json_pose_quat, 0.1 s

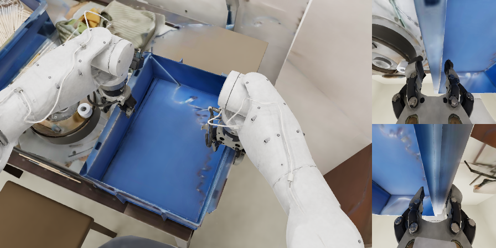R 475 7 107, -16 1 -99, -2 -100 -1, 51. L 478 311 106, -9 0 -100, -3 -100 0, 49. Camera 180 -4 996, 34 14 -93, 38 -92 0
{"right": {"position": [0.475, 0.007, 0.107], "rotation": [0.003, -0.997, 0.009, 0.082], "gripper": 0.051}, "left": {"position": [0.478, 0.311, 0.106], "rotation": [0.002, 0.999, -0.014, -0.046], "gripper": 0.049}}

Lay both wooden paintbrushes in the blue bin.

{"right": {"position": [0.472, 0.010, 0.106], "rotation": [0.006, -0.996, 0.001, 0.084], "gripper": 0.068}, "left": {"rotation": [0.002, 0.999, -0.015, -0.045], "gripper": 0.050}}
